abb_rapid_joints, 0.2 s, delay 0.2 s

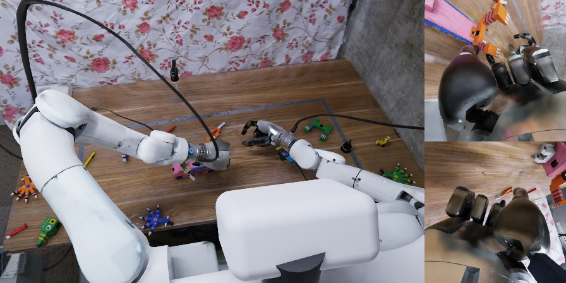R joints -37 -58 -49 -101 7 -9 -10, 594 -118 75, 20 78 -60, -97 23 -2, 32, tips 1 -150 239, 2 -191 240, 9 -149 145, 31 -152 139, 49 -153 126. L joints -57 31 153 -114 58 13 14, 487 14 108, 58 0 -81, 4 -100 3, 21, tips -31 156 225, -30 185 221, -17 158 128, 3 162 122, 21 171 111. Camera -174 120 1060, 61 -9 -78, -15 -99 0
T_ROB_R: MoveAbsJ [-37.0,-57.7,-49.1,-101.2,7.2,-9.3,-10.2], vmax, fine, tool0;
T_ROB_R: g_MoveTo 32.3;
T_ROB_R: Set_thumb [0.6,-150.3,239.1];
T_ROB_R: Set_index [1.6,-191.0,239.8];
T_ROB_R: Set_middle [9.1,-149.4,144.8];
T_ROB_R: Set_ring [30.7,-152.3,138.6];
T_ROB_R: Set_little [49.4,-152.8,126.1];
T_ROB_L: MoveAbsJ [-57.4,31.4,153.4,-114.0,58.3,12.6,14.2], vmax, fine, tool0;
T_ROB_L: g_MoveTo 20.8;
T_ROB_L: Set_thumb [-31.3,155.6,224.5];
T_ROB_L: Set_index [-30.0,184.9,221.4];
T_ROB_L: Set_middle [-17.0,158.5,127.7];
T_ROB_L: Set_ring [3.2,162.1,122.0];
T_ROB_L: Set_little [20.6,171.1,110.9];

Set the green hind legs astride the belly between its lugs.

T_ROB_R: MoveAbsJ [-34.8,-63.2,-51.1,-106.1,-1.6,-13.4,-7.6], vmax, fine, tool0;
T_ROB_R: g_MoveTo 34.9;
T_ROB_R: Set_thumb [0.7,-150.6,239.0];
T_ROB_R: Set_index [1.7,-190.7,239.7];
T_ROB_L: MoveAbsJ [-65.7,39.6,158.8,-124.2,63.2,11.4,12.8], vmax, fine, tool0;
T_ROB_L: g_MoveTo 23.9;
T_ROB_L: Set_thumb [-31.0,156.2,224.2];
T_ROB_L: Set_index [-29.9,184.4,221.2];
